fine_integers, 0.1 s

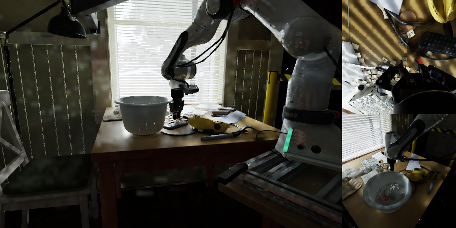R 680 -60 28, 0 1 -100, -35 93 1, 45. Camera -257 727 322, 76 -61 -22, -62 -78 1
68023,-6049,2756,-5664,30894,109,4468

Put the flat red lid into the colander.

67154,-2232,4119,-1961,31395,-7,4446
